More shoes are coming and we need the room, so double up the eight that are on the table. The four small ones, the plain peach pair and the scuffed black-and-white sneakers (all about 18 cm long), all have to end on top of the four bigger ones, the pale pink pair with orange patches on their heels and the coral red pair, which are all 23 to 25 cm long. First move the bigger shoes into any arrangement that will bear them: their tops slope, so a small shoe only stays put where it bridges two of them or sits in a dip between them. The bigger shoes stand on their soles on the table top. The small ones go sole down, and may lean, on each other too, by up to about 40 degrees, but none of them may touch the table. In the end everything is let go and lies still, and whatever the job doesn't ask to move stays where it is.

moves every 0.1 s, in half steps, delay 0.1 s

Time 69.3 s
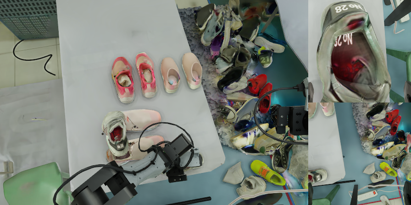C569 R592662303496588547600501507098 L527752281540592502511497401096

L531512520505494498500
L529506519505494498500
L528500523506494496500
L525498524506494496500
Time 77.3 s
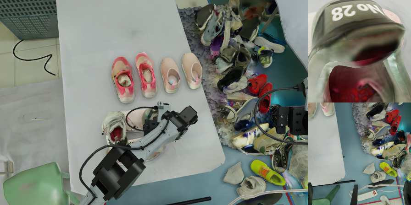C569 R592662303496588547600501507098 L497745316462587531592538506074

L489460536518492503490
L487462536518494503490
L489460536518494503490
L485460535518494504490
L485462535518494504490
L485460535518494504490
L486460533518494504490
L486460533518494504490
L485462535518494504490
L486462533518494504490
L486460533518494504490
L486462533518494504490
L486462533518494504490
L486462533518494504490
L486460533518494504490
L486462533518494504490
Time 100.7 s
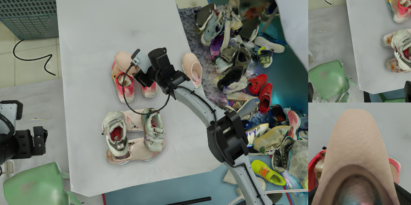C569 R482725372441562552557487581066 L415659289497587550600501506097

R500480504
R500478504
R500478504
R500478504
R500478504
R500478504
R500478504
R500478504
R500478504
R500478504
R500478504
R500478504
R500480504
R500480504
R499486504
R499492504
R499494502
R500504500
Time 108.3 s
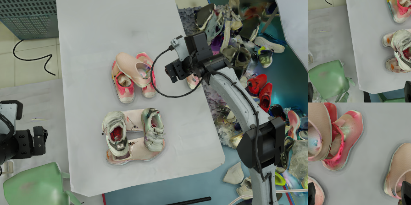C569 R522706366465582546583505555093 L415659289497587550600501506097

R579484527496536492500
R582508526493538491500
R585528525491538490500
R583538523490538488500
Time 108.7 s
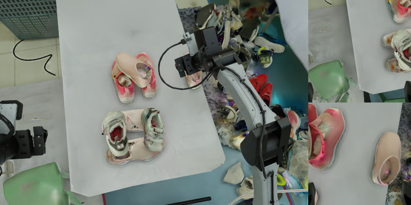C569 R532706369474584547591505540093 L415659289497587550600501506097

R576556520492534488505
R564568517493530489505
R558576511493526489500
R550572504491522490500
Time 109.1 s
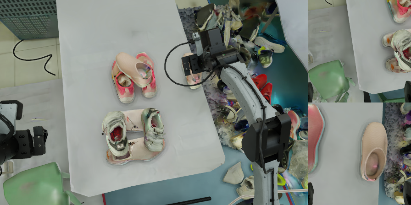C569 R540714372483586547596504528097 L415659289497587550600501506097

R542568501491516490500
R533558504495512492500
R527554502496510492500
R526552499496510492500
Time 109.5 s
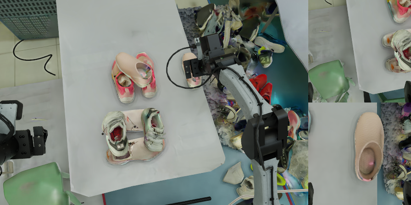C569 R542723372485588546597504524097 L415659289497587550600501506097

R527546497495508492500
R526538499495508492500
R525534501496508492500
R525532501498508493500
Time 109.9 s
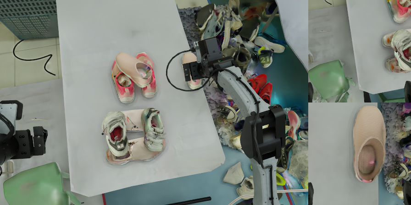C569 R542727372486588545597504524097 L415659289497587550600501506097

R526532499496508492500
R526534499496508492500
R525528501496508492500
R526524499496508492500
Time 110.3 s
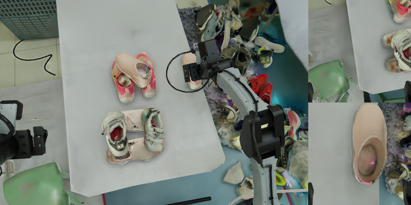C569 R543730372486588545597504523097 L415659289497587550600501506097

R526518499498506493500
R525514501498506493500
R525512501498506493500
R525508501498506493500
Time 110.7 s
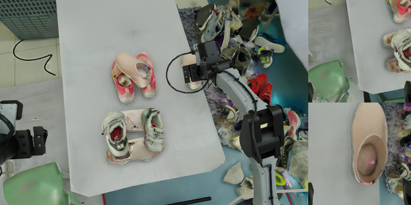C569 R543731372486589544597504523097 L415659289497587550600501506097

R525508501498506493500
R525508503498506493500
R525510501498506493500
R523510500498506493500
R523508500498506493500
R523508500498506493500
R523508502498506493500
R523508502498506493500
R523508502498506493500
R523508502498506493500
R523508502498506493500
R521508501498506493500
R515504501500504496500
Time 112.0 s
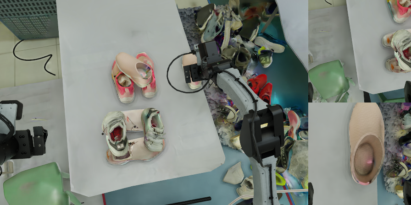C569 R545732372489589544598502521097 L415659289497587550600501506097

R508500501
hold
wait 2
R501524513
R500550528501498498500
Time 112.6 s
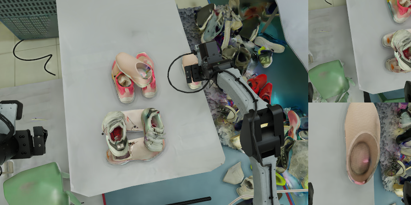C569 R546733372490589544598501521097 L415659289497587550600501506097

R497572542
R495570543
R493538536
R491520535506496500500
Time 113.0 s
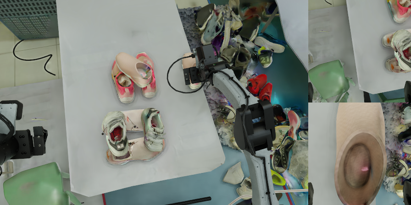C569 R546748376491591540598501520097 L415659289497587550600501506097

R490510537508496501500
R491514535508496501500
R495518526506496502500
R494516521
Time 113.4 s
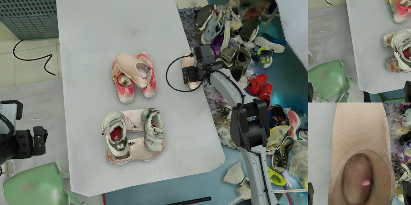C569 R545752379491590542598501520097 L415659289497587550600501506097

R492508522504496501500
R490502522506496500500
R491504518504496501500
R493506514
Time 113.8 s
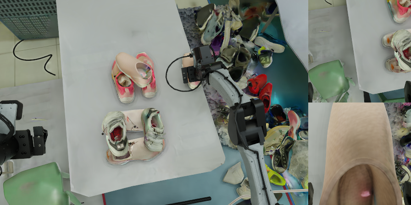C569 R545754382491590543598501519097 L415659289497587550600501506097

R493508514
R493504508
R493498506
R493494506502496501491
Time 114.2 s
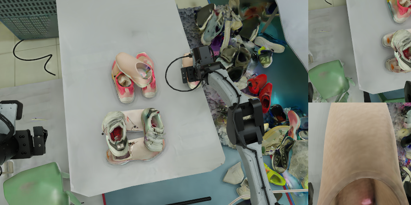C569 R545756383491590543598501519097 L415659289497587550600501506097

R493492506504496501491
R493492506502496501482
R494494504502496501482
R494494504502496501482
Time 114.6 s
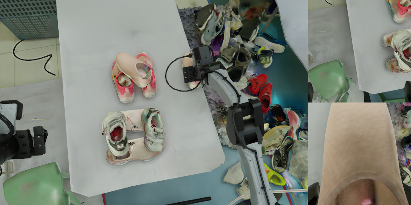C569 R545756383491590543598501519074 L415659289497587550600501506097

R494494504502496501482
R494494504502496501482
R494494504502496501482
R494494504502496501482
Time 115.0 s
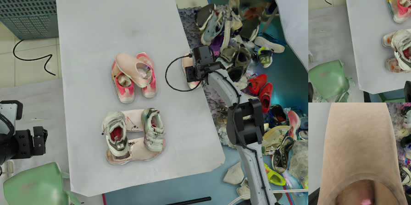C569 R545756383491590543598501519058 L415659289497587550600501506097

R494494504502496501482
R494494504502496501491
R494494504502496501491
R494494504502498501491
